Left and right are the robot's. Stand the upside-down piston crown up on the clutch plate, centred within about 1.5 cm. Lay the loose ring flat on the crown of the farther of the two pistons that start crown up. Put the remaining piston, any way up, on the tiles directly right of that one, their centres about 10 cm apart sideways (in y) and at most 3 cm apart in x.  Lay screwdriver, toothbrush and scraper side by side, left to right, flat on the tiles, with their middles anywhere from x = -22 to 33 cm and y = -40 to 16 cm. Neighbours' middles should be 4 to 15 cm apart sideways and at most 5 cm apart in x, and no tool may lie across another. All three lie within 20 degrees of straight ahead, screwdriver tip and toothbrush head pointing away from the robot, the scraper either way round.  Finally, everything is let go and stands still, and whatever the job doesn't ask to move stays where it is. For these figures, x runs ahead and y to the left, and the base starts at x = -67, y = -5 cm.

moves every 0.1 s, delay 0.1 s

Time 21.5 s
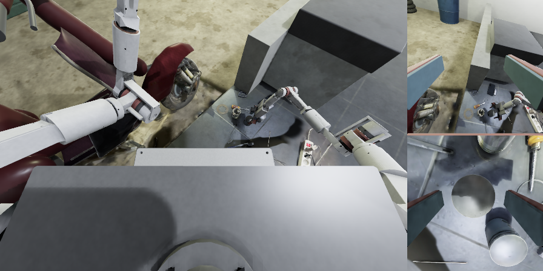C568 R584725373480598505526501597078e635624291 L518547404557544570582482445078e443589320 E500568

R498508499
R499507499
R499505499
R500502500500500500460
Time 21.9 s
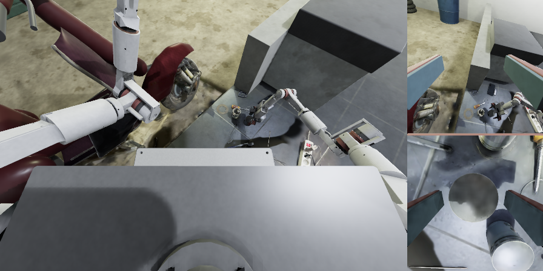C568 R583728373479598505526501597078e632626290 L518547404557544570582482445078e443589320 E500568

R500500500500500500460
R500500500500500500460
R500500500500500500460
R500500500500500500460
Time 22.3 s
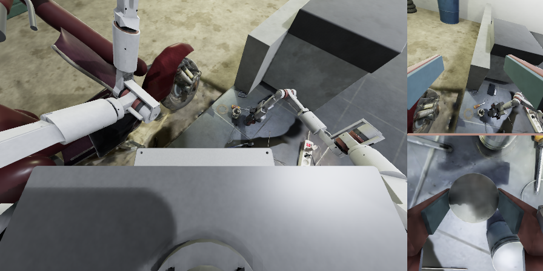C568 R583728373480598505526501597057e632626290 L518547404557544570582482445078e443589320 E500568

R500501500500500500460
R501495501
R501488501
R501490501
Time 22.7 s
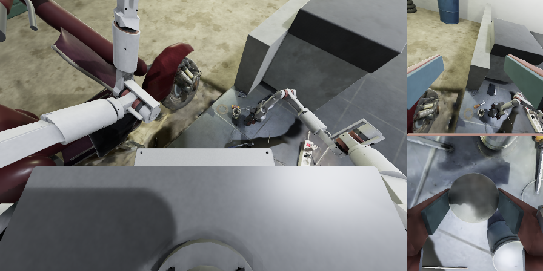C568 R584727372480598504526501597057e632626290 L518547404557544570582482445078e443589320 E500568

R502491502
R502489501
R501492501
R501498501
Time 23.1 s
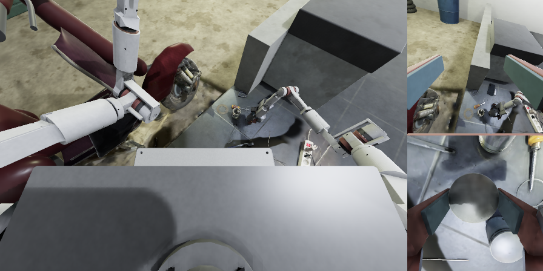C568 R584723372480598504526501597057e634625290 L518547404557544570582482445078e443589320 E500568

hold
hold
R503499496500501500490e506501495
R510497485501503500490e519500485
R518495471501504500490e533499472
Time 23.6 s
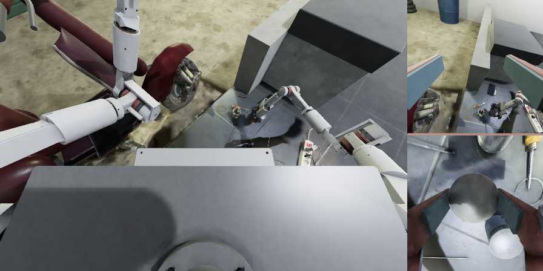C568 R585722372480598505527500596057e637624288 L518547404557544570582482445078e443589320 E500568

R525495457500504499490e541497464
R523493452499504500490e542493462
R519493454e536492466
R513496468499501499490e523494477
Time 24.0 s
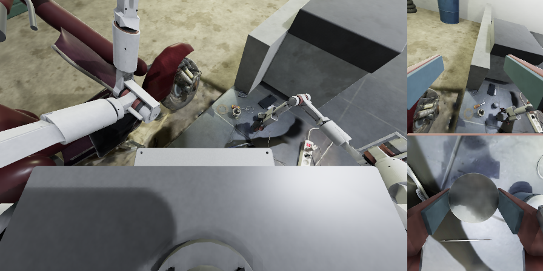C568 R593719354480598506533501594057e651623276 L518547404557544570582482445078e443589320 E500568

R505499487e509497491
R501500497
hold
hold
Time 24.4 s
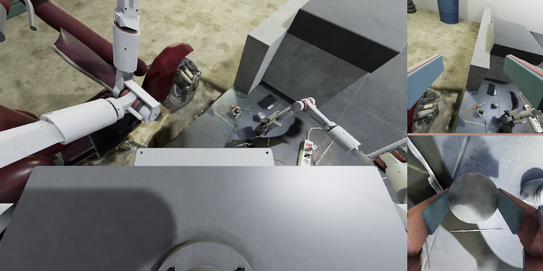C568 R596718348481598505534502594057e656621271 L518547404557544570582482445078e443589320 E500568

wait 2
R507502505500501500490e501499501
R525507517500504500490e501497505
R546511530499507500490e501494510
R562511537500510500490e502491514
R566509538501511500490e502490514
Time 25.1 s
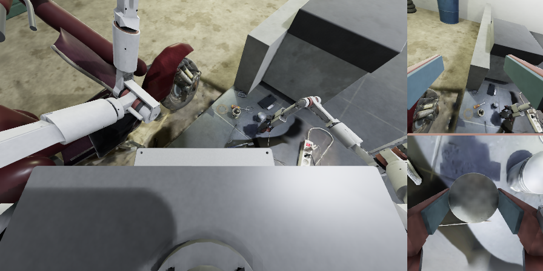C568 R608721357480598506540502592057e657620274 L518547404557544570582482445078e443589320 E500568

R560506530501509499490e501492513
R539502519501506499490e500495508
R515500507e500498503
R503500501
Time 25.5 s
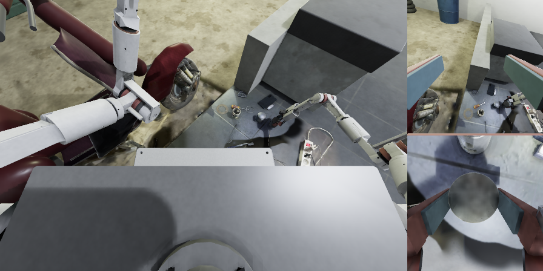C568 R629724368483598509550501586057e657617278 L518547404557544570582482445078e443589320 E500568

hold
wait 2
R499506500
R499512500
R498515499
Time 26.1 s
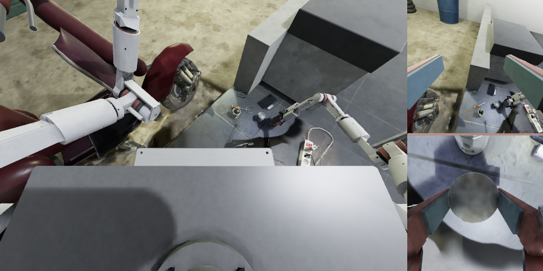C568 R629724369482598510550500586057e657617278 L518547404557544570582482445078e443589320 E500568

R498512500
R499506500500500500521e492507499
R500502499500500500521e495506498
R498501499500500501519
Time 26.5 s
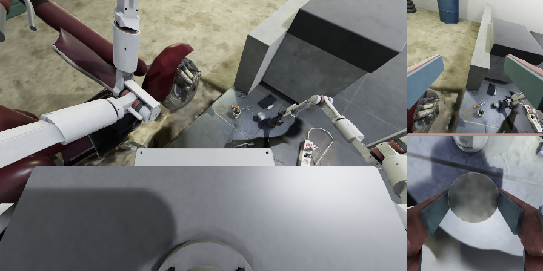C568 R629728369482598510550500586065e654619278 L518547404557544570582482445078e443589320 E500568

R499501499500500501506
hold
hold
hold
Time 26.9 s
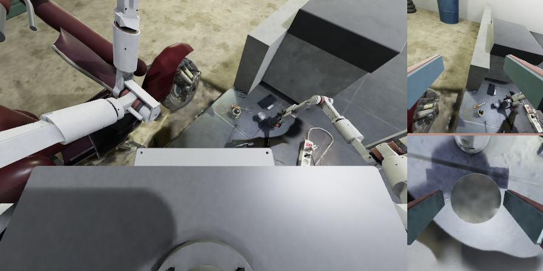C568 R629728369482598510550500586077e654619278 L518547404557544570582482445078e443589320 E500568

R501494500
R501488501
R501486501
R502486501
R502491500
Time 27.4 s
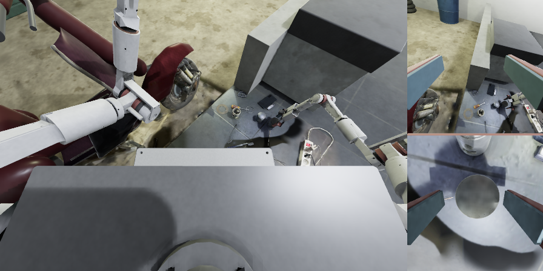C568 R629724368481598510550501586077e656618277 L518547404557544570582482445078e443589320 E500568

R501491500
R501488500
R501486501
R501486501
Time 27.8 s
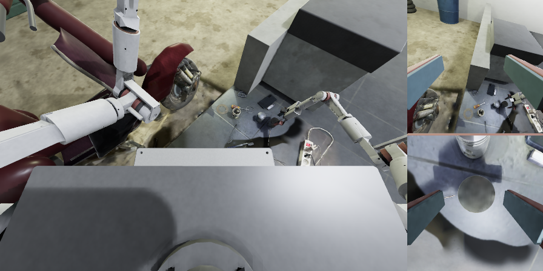C568 R629719368481598510550501586077e658617276 L518547404557544570582482445078e443589320 E500568

R501486501
R501486500
R501490500
R500490501
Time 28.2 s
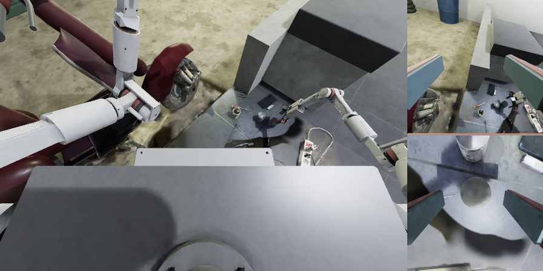C568 R629714368481598510550501586077e660615276 L518547404557544570582482445078e443589320 E500568

R500487500
R500486500
R501490500
R500496501
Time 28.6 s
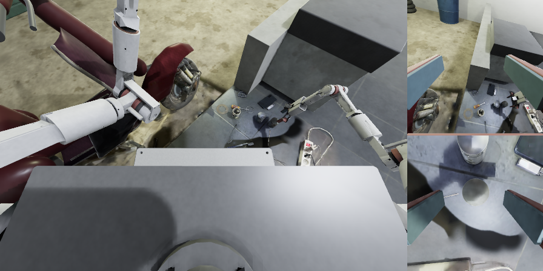C568 R629709368481598510550501586077e662613276 L518547404557544570582482445078e443589320 E500568

hold
hold
hold
R493502502501500501500e497503500
R473509509504500504500e490511498
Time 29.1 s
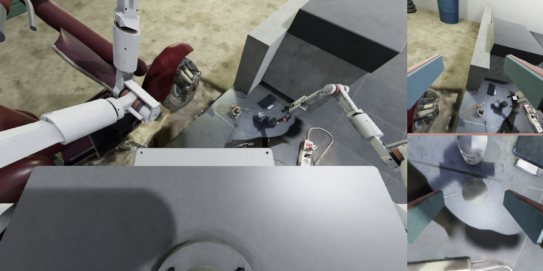C568 R629708369481598510550500586077e661614275 L518547404557544570582482445078e443589320 E500568

R447516516509501508500e481522494
R425519519513502513500e472532487
R412519518514504517500e465539480
R408515515515508519500e458542473
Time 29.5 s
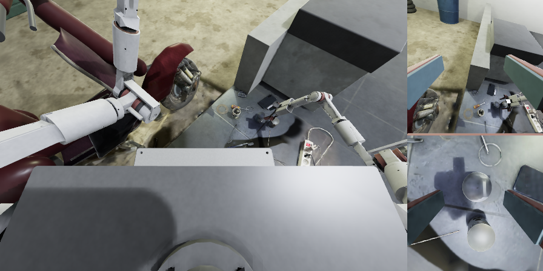C568 R605713377468591527553494584077e653623271 L518547404557544570582482445078e443589320 E500568

R413510511515512519500e455541465
R427506505513516519500e453538459
R445504501511518518500e454533456
R464504497509519516500e457526456
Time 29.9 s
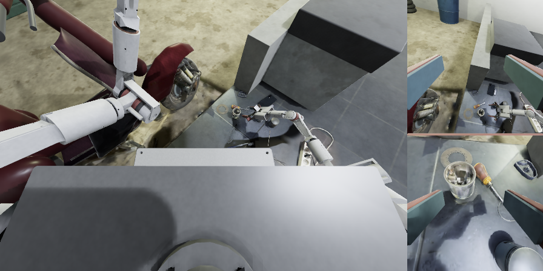C568 R573716383454571553571493570077e635639258 L518547404557544570582482445078e443589320 E500568

R481504494507518512500e463519460
R492505492504514508500e472512468
R497504494502509505500e483506481
R499502497501503502500e493502493
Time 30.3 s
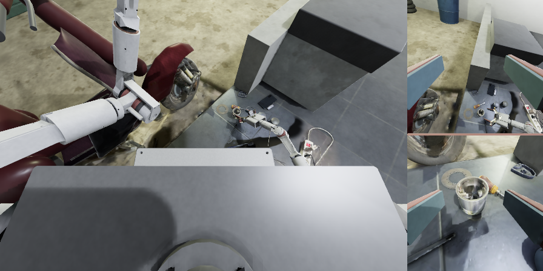C568 R566717382458558570586500551077e621646243 L518547404557544570582482445078e443589320 E500568

R499501498
hold
hold
hold
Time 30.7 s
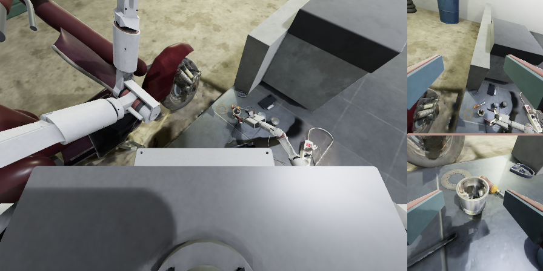C568 R566717382459557571587500550077e620647242 L518547404557544570582482445078e443589320 E500568

R498505500e498501501
R497515499e495501503
R497517498e495501503
R498509499e498501502
hold
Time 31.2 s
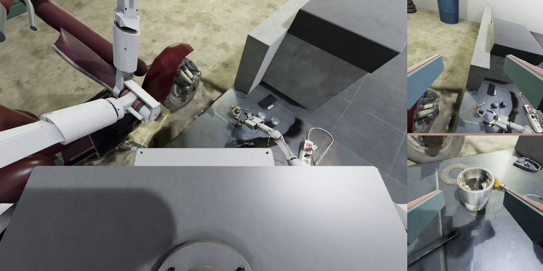C568 R565722381459557571587500550077e618647242 L518547404557544570582482445078e443589320 E500568

hold
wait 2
R499504504
R497508508
R496509510
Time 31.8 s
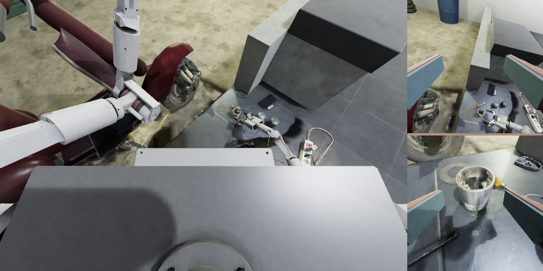C568 R565723382459557571587500550077e618647244 L518547404557544570582482445078e443589320 E500568

R496508510
R496506508
R496506507
R496506507
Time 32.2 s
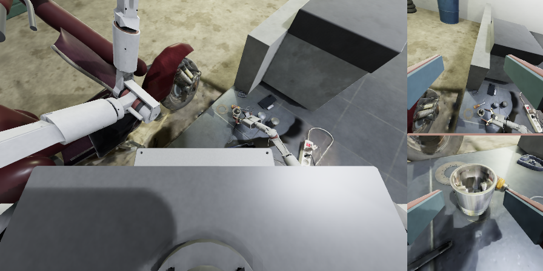C568 R563726385459557571587500550077e615647248 L518547404557544570582482445078e443589320 E500568

R496505507
R497505506
R497505505
R497504504
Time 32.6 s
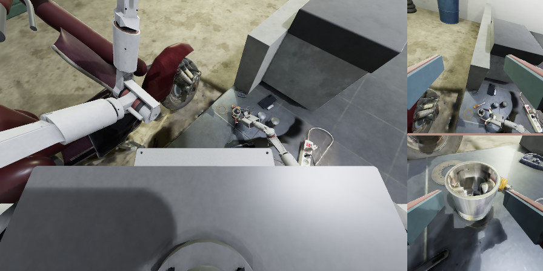C568 R562729388459557571587500550077e612647251 L518547404557544570582482445078e443589320 E500568

R497503504
R499502503
R500501501500500500460
R500500500500501500460
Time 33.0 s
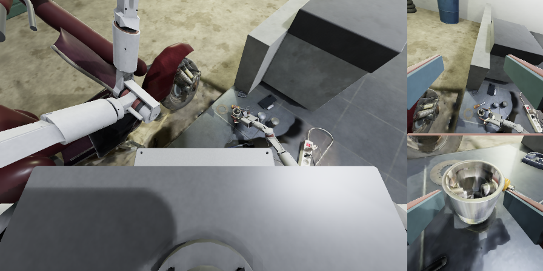C568 R561730389459557571586500550072e610647253 L518547404557544570582482445078e443589320 E500568

R499500500500500500460
R500500500500500500460
R500500500500500500460
R500500500500500500460
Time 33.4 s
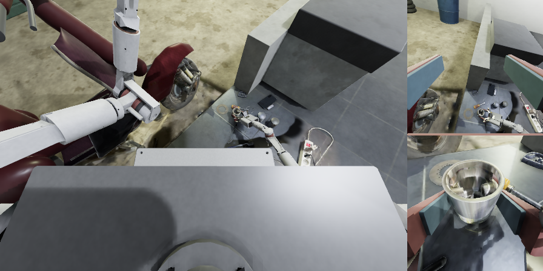C568 R561730389459557571587500550059e611647253 L518547404557544570582482445078e443589320 E500568

R501494499
R501488498
R502486498
R502490499
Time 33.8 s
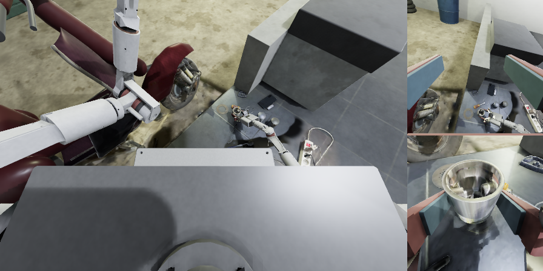C568 R561726389459557571587500550059e612647252 L518547404557544570582482445078e443589320 E500568

R501496500
hold
hold
hold
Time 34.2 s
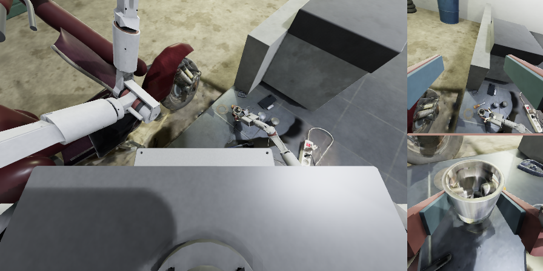C568 R561725389459557571587500550059e614647251 L518547404557544570582482445078e443589320 E500568

R498499499499499500490e501500501
R491497498499495499490e502499505
R484495497499490498490e503498509
R479494494497487496490e504497513
R478494490496484494490e506496516
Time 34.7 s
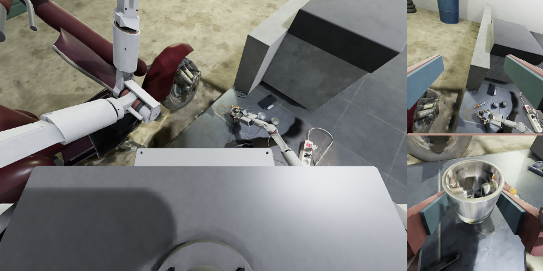C568 R556724386453560564581500559059e615646254 L518547404557544570582482445078e443589320 E500568

R481495486495481492490e507494520
R487497482493480490490e508493522
R497498479491480488490e509492524
R509499477490481485490e509491524
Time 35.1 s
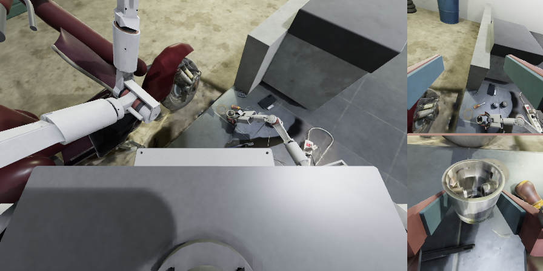C568 R549724378446573542560498580059e618644261 L518547404557544570582482445078e443589320 E500568

R521500477490483483490e509490524
R532498478489486481490e510489524
R542496479488488480490e510488523
R548491482489491480490e509488522
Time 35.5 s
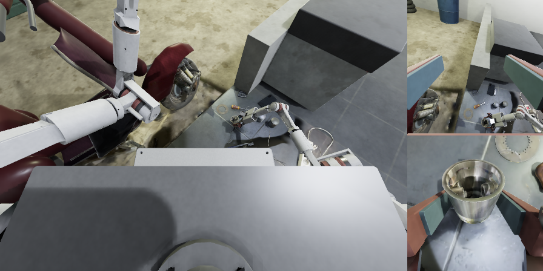C568 R560724366461591516538501592059e622640271 L518547404557544570582482445078e443589320 E500568

R551487485490494480490e509489519
R550485487491496481490e508489517
R546483491493497483490e506490515
R539483493494499486490e505492512
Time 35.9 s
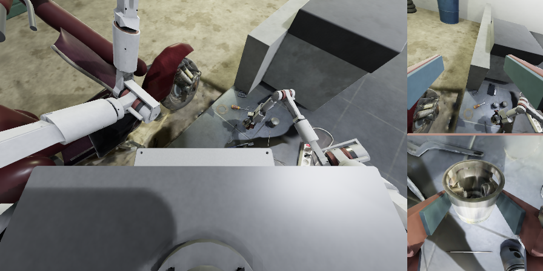C568 R581719359488599498531505595059e625635279 L518547404557544570582482445078e443589320 E500568

R528486495496500490490e504494509
R516492498498500494490e503497505
R506497500e501499502
hold
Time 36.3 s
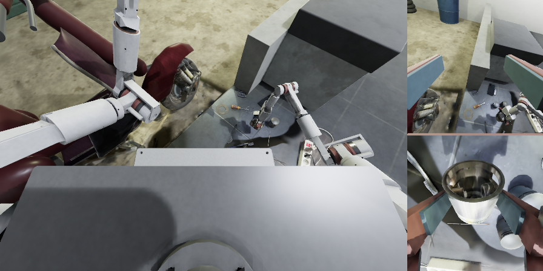C568 R591714357501600493531506595059e626633282 L518547404557544570582482445078e443589320 E500568

hold
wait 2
R503507496498500497490e496501501
R509521486495501489490e484503505
R516531475492502479490e470505508
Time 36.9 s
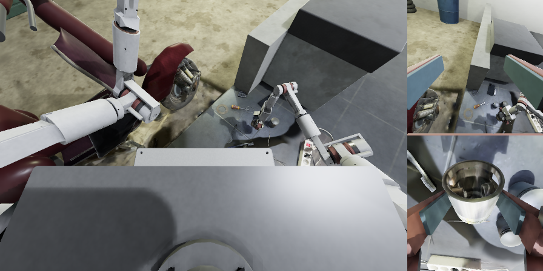C568 R594717356507599491532506595059e624633283 L518547404557544570582482445078e443589320 E500568

R521530471490501472490e460505511
R522520475492500470490e457503512
R518508482496499474490e464502509
R511501491498498483490e477501504
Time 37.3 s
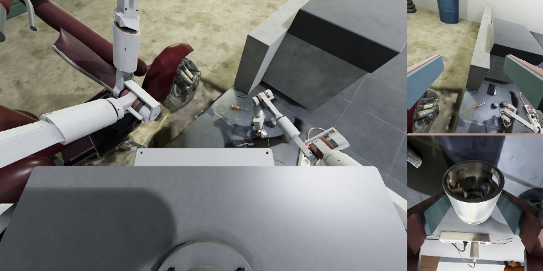C568 R604727345545587480536503593059e610635287 L518547404557544570582482445078e443589320 E500568

R503500497499499493490e489500502
hold
hold
hold
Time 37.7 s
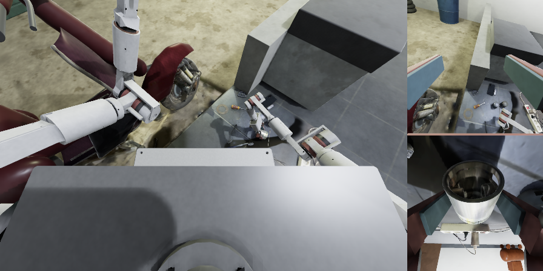C568 R605727344554582479535500594059e605635288 L518547404557544570582482445078e443589320 E500568

hold
R499504501
R499508502
R498508501
R498507501
R499507501
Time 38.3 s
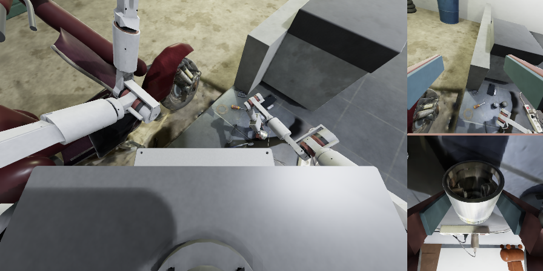C568 R605730344554582479535501594059e603635289 L518547404557544570582482445078e443589320 E500568

R499504501
R499501500500500500514
R500501500500500500513
R500500500500500500512
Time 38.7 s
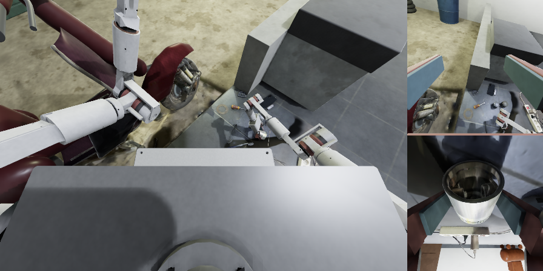C568 R605731344554582479535500594063e602634289 L518547404557544570582482445078e443589320 E500568

hold
hold
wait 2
R499501501503500508500
R499501500506500515500
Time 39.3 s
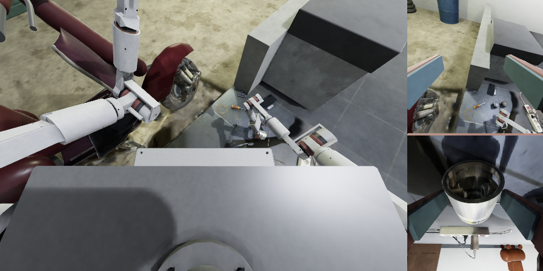C568 R604731345552583480535500594070e604635288 L518547404556544570582482445078e443589320 E500568

R504502498506500517500
R503502499506500517500
R502501499506500517500
R502501498506500517500
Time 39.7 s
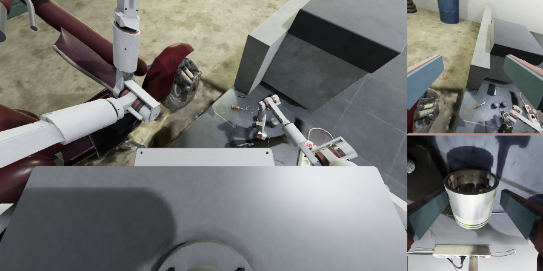C568 R603731345529595489535501594070e619638277 L518547404557544570582482445078e443589320 E500568

R503501498507501517500
R503501498507501517500
R502501498506500517500
R502500499506500517500
